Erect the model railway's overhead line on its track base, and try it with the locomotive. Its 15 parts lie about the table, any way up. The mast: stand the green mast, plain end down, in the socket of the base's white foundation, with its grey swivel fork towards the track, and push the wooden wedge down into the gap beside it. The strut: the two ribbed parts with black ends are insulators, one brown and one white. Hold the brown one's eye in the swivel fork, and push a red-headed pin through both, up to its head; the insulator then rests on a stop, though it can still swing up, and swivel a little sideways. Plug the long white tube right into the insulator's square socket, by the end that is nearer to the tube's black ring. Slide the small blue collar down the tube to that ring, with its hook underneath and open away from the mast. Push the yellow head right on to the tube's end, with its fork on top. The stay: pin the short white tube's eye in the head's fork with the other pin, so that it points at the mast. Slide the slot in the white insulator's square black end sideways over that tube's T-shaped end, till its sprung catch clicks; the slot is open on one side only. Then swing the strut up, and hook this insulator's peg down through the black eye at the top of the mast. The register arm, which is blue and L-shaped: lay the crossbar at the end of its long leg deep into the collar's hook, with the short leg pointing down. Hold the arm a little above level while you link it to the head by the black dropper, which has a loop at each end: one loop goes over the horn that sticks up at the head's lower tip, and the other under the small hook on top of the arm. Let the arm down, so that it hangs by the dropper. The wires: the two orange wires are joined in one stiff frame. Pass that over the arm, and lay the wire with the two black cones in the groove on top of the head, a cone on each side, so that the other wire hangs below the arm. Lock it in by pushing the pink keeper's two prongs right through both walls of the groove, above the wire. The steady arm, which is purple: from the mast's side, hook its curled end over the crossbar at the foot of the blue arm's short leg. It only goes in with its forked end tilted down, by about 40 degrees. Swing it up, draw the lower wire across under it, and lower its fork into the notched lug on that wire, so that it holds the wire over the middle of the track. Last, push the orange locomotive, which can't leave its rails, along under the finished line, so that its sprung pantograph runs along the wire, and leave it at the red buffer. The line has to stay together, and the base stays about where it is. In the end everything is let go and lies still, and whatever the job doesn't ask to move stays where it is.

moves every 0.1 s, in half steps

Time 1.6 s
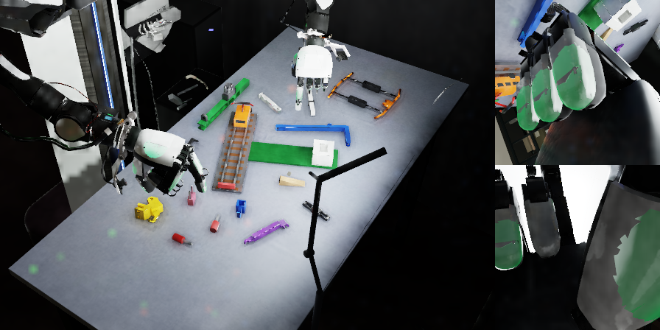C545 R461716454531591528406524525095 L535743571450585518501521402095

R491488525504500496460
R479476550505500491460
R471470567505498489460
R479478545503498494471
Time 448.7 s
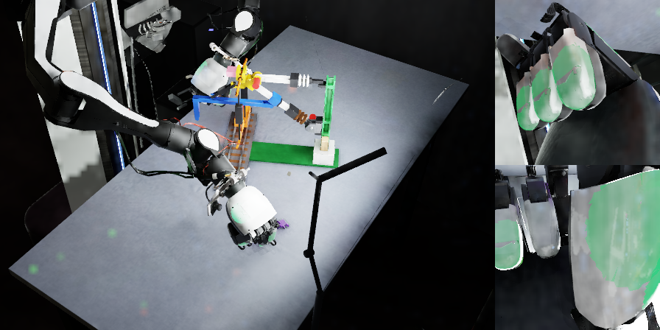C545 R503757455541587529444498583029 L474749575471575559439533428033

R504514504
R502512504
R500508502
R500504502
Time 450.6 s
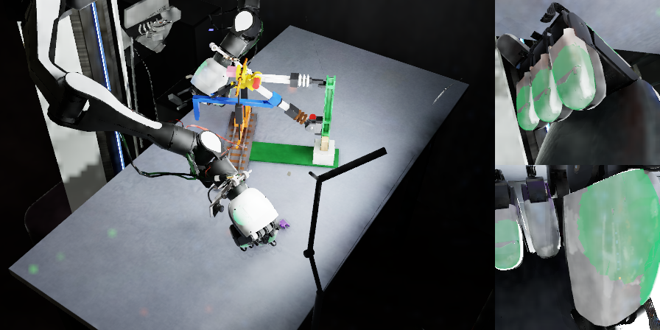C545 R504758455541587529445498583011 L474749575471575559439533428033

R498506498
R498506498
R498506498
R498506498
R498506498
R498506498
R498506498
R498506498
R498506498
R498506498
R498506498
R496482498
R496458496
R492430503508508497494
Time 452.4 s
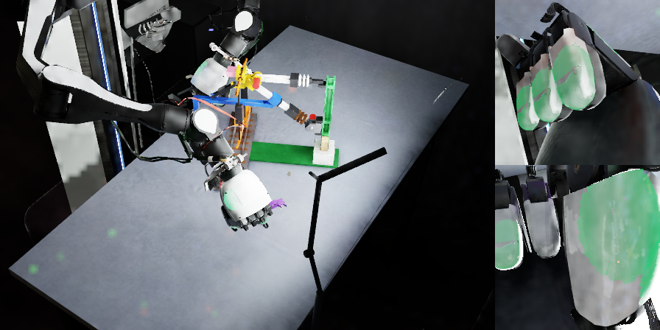C545 R500745461545580539457481588011 L474749575471575559439533428033

R475472531530524501494
R473472533531524505494
R472472535531522507494
R468478538529522509494
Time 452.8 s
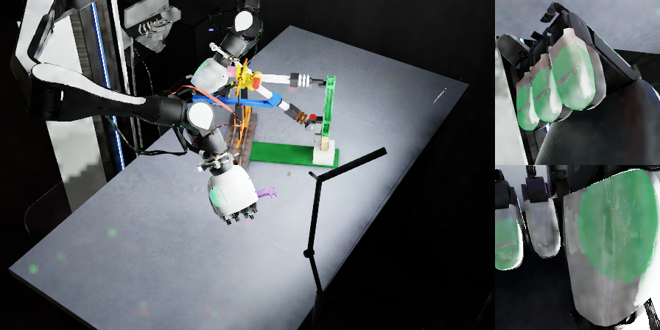C545 R494742470548572550473459587011 L474749575471575559439533428033

R464482540529522511494
R456486543528520517494
R452488543528518519494
R448490544526516521494
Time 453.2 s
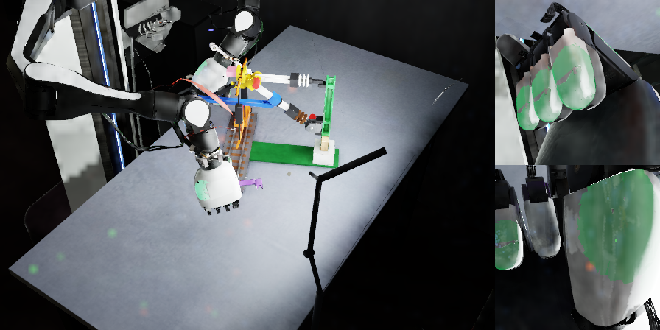C545 R486741480546567558490439578011 L474749575471575559439533428033

R446492544527514525494
R467492526514508517494
R469492525514508517494
R460494538520510520494
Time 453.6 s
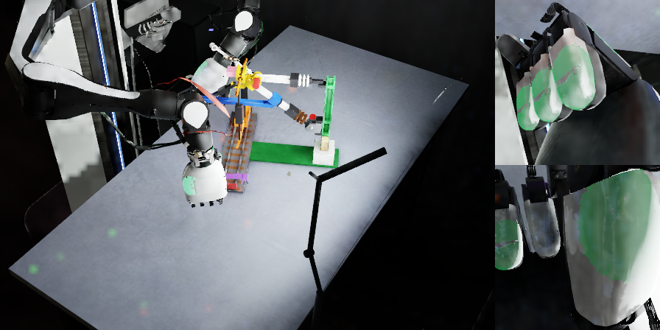C545 R477740487541564564505428569011 L474749575471575559439533428033

R469494529516508516494
R473494529514506517494
R466494544520508522494
R466494558527512527494
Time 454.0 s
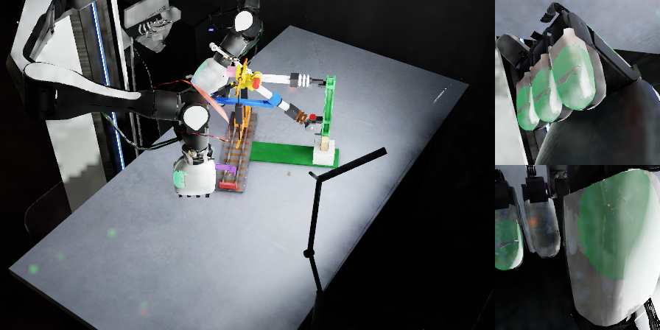C545 R471739496537560571520420557011 L474749575471575559439533428033

R474494557529512525494
R488492558529514523494
R496492557526516521494
R508494559526518519494
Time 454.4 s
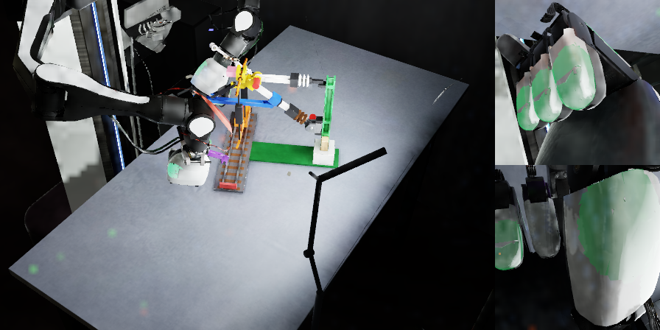C545 R468738508536551578538415537011 L474749575471575559439533428033

R517494561528520519494
R524496558528522519494
R530498553524522518494
R522500532513512509494
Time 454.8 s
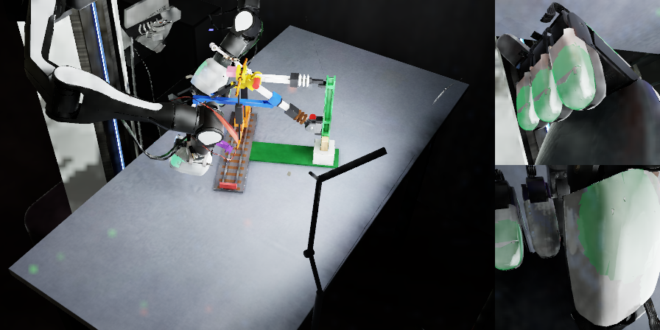C545 R472738520542541581553416515011 L474749575471575559439533428033

R521498528513510507494
R523496528515514508494
R525498527513516509494
R518498520509510505494
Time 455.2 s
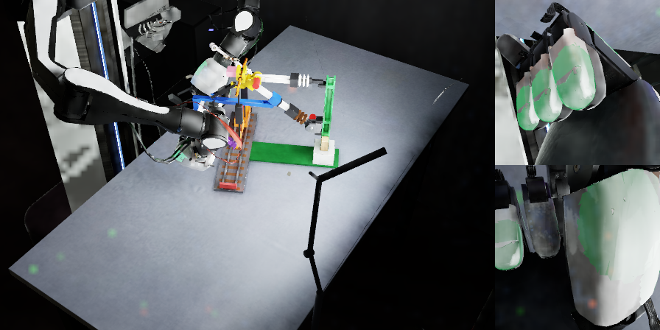C545 R475738525547537580559419503011 L474749575471575559439533428033

R514498519509508505494
R512498515507508505494
R509498513507508505494
R507496513506508503494
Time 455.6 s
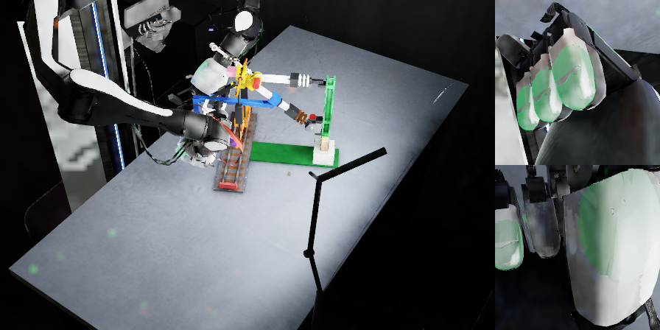C545 R477739528550535579562422495011 L474749575471575559439533428033

R507498513506508503494
R507498513506506503494
R507496511506504501494
R506494503
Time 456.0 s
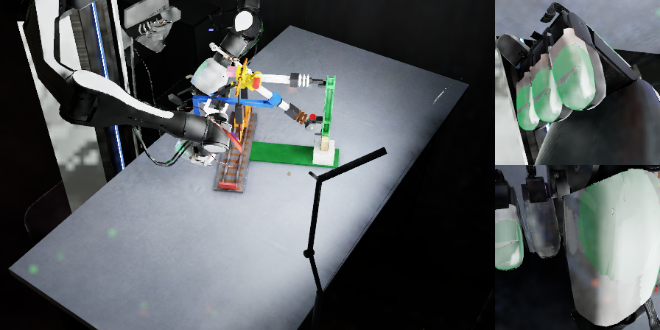C545 R478739531552533579564424490011 L474749575471575559439533428033

R504494500
R502494498
R502494498
R502494498
R502494498
R502496498
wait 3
R496498502500500502494
R491498507500498502494
R487498509500496502494
